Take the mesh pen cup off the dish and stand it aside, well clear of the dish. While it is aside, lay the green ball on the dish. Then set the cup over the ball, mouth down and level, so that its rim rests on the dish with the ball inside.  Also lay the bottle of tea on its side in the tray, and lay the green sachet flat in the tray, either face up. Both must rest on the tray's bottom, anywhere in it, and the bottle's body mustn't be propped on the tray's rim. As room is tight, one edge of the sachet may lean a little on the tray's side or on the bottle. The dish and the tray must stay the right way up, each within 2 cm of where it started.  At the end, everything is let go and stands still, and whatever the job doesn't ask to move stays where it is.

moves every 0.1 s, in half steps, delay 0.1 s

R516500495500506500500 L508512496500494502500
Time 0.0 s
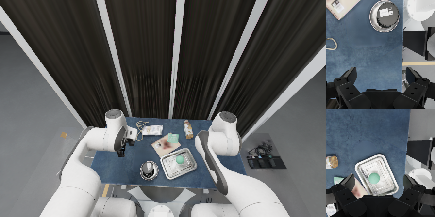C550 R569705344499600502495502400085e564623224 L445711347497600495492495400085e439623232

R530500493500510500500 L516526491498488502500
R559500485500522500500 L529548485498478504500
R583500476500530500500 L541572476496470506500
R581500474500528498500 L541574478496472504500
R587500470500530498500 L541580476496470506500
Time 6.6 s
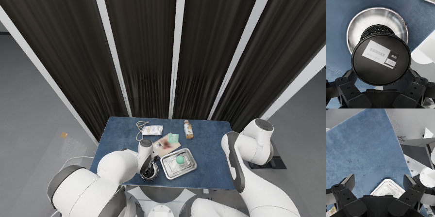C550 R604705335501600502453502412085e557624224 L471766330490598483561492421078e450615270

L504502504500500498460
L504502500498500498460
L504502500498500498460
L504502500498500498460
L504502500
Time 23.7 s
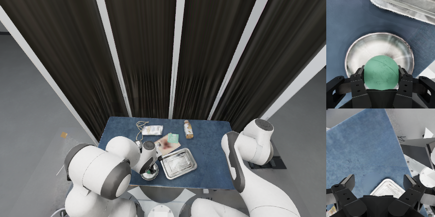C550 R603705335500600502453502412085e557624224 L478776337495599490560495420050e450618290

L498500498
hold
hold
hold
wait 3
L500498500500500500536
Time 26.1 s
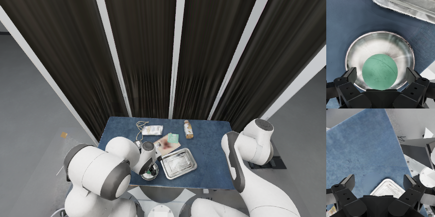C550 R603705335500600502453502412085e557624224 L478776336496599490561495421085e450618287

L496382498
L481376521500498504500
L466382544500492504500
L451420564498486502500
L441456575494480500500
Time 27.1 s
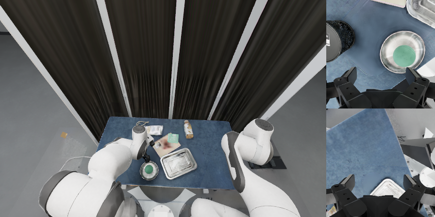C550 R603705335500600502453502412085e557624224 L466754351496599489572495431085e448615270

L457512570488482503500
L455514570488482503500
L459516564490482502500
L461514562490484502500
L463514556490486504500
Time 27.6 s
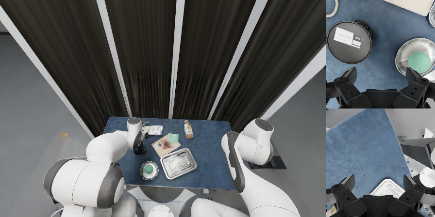C550 R603705335500600502453502412085e557624224 L458754362498599486579493439085e445616281

L466514550490488504500
L476512537492490504500
L477512531492492504500
L479512527492494504500
L477512527492494504500
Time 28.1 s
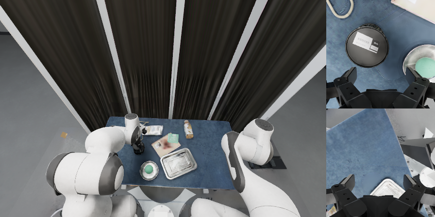C550 R603705335500600502453502412085e557624224 L454755368499599484583492445085e443617287

L477510527492494504500
L475512527492494504500
L475512527494494504500
L479512523494494504500
L483512519494496504500
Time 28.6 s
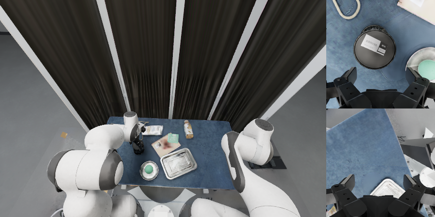C550 R603705335500600502453502412085e557624224 L452755371499599483585491447085e442617290

L485512513494498504500
L486510511494498504500
L486510511494498504500
L486510511494498504500
L488510511
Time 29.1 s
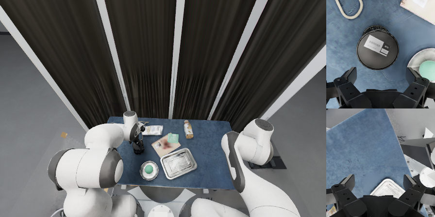C550 R603705335500600502453502412085e557624224 L451755372499598482585492448085e442618291

L494508508
L498506504
hold
hold
L500496498
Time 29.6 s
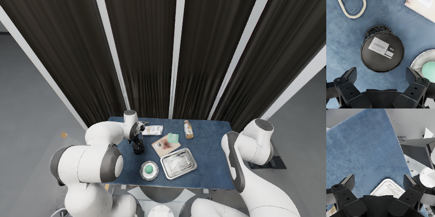C550 R603705335500600502453502412085e557624224 L450757373498598480586491449085e441619294

L500496498
L500496496
L500496496
L500496496
L500496496
L500496496
L500496496
L500496496
L500496496
L502498496
L502500496
L502502496
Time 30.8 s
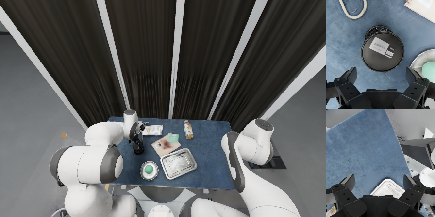C550 R603705335500600502453502412085e557624224 L450756374498598480586492449085e441619294

L502502496
hold
hold
hold
hold
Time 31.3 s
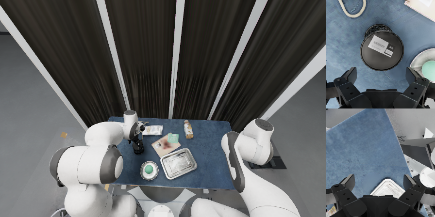C550 R603705335500600502453502412085e557624224 L450756373498598480586492449085e441619294

hold
L502514502
L504528504
L504548504
L506568508502502498500
L506574506
L506572502
L504554504
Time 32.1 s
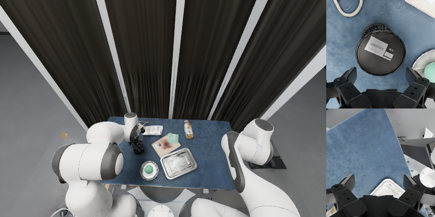C550 R603705335500600502453502412085e557624224 L450762372498598480585491448085e441620297

L502536508
L501522512
L499514514
L499512512
L498510508
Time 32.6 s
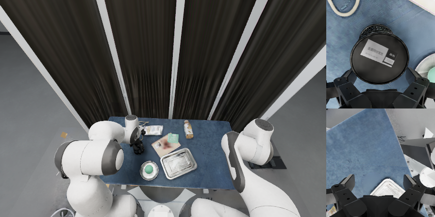C550 R603705335500600502453502412085e557624224 L450766371498598480585491448085e440621300

L500506506500500500460
L500504506500500500460
L500500506500500500460
L502498504500500500460
L502500500498500500460
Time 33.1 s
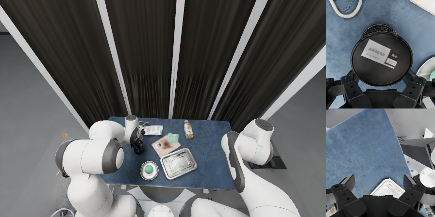C550 R603705335500600502453502412085e557624224 L450767372498598481585492448071e440622302

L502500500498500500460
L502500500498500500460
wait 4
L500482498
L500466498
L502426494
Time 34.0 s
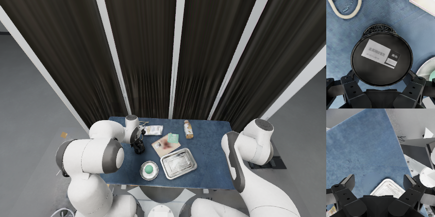C550 R603705335500600502453502412085e557624224 L450767373498598480585491448071e440622301

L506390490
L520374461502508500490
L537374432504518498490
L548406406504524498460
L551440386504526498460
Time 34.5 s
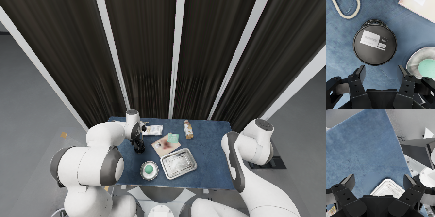C550 R603705335500600502453502412085e557624224 L453753371496598479583491445051e443618291

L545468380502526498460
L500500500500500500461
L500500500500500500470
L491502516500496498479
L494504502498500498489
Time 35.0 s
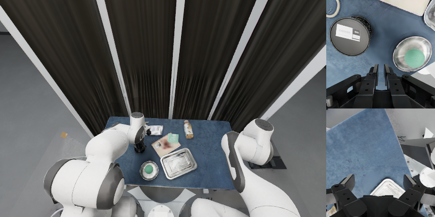C550 R603705335500600502453502412085e557624224 L460748363494598480579492439007e446615280

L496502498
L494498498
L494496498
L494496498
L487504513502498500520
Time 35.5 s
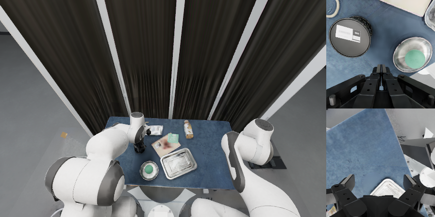C550 R603705335500600502453502412085e557624224 L460749363495598479579491439001e445616282

L479514525502496500520
L472524541502492500540
L470532549502492498540
L474536551502490498540
L478536549502490498534
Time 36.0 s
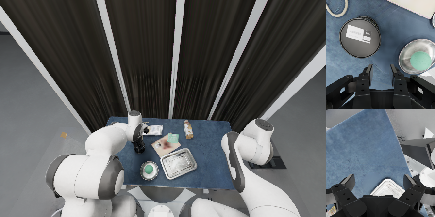C550 R603705335500600502453502412085e557624224 L456750367496598479581491442035e444616285

L484532543502492500525
L488526537502494500537
L491520530504494500528
L491516528504494502520
L489514527504494502511
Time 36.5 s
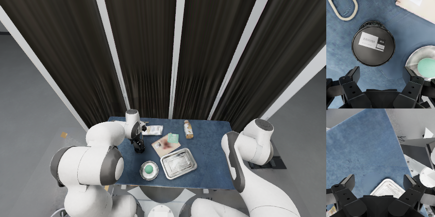C550 R603705335500600502453502412085e557624224 L453755373498598478583490445079e442619293

L489514525504494502500
L491514524504494500500
L493514518504496500500
L495510514
L499508512
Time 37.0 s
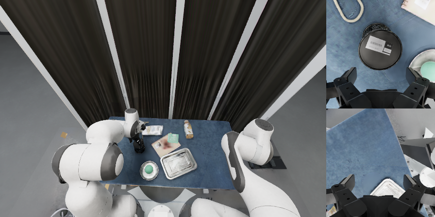C550 R603705335500600502453502412085e557624224 L451756375498598478584489447085e441620296

L498506510
L498506510
L498506510
L498504506
L500504504
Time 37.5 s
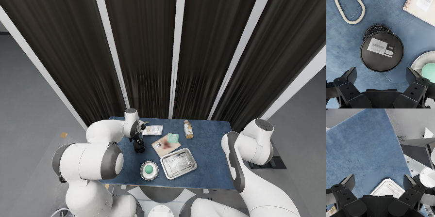C550 R603705335500600502453502412085e557624224 L451757376498598479584490447085e441620297

hold
hold
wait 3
L502512498
L504524498
L506542494
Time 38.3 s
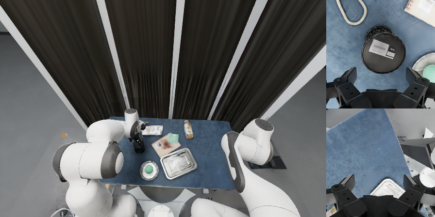C550 R603705335500600502453502412085e557624224 L451757377498598480585491447085e441620297

L508556490500500502500
L505556486
L505552482
L501536484
L499524486
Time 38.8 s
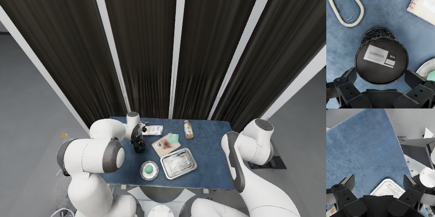C550 R603705335500600502453502412085e557624224 L452765376497598480585492447085e440622303

L498512490
L496506492
L496506492
L498506490
L498506490500500500460
L498506490500500500460
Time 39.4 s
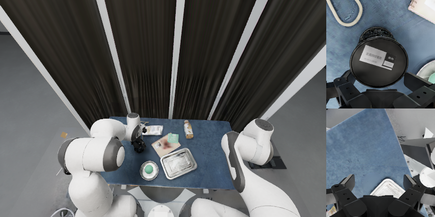C550 R603705335500600502453502412085e557624224 L452767376497598480585492447084e440623304

L498508490500500500460
L497510488500500500460
L497510488500500500460
L497510488500500500460
L497510488
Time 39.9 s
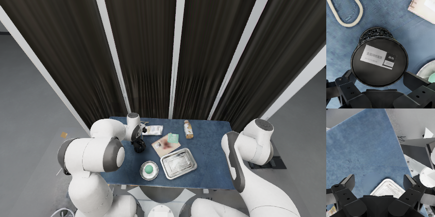C550 R603705335500600502453502412085e557624224 L452766376497598481585492447082e440622303

L497510488
L497510488
L497510488
L497492488
L497474488
L499434484
L501400478498500500460
L517390443496508498460
L536386412496518498460
L549412390496524498460
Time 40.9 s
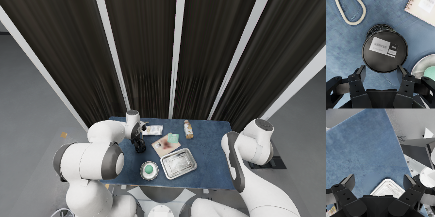C550 R603705335500600502453502412085e557624224 L452756375496598481584493446050e442619295

L552438377498526498460
L548462376498526498461
L544474378498526498471
L541480382498524498481
L541480386498524496490
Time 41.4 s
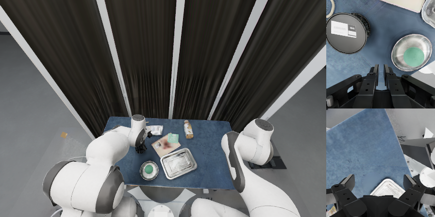C550 R603705335500600502453502412085e557624224 L462749358493598482575493435006e446615276

L526480415498518496500
L522480421498516498500
L521482427498516498500
L523484429498516498499
L523484431498514498499
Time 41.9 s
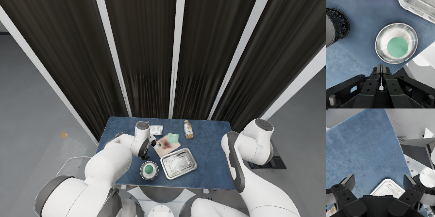C550 R603705335500600502453502412085e557624224 L468748345491598483568493427001e447615264

L517484439498512498499
L510484451498510496499
L508484458496508496499
L506486460496506496499
L508486462496506498499
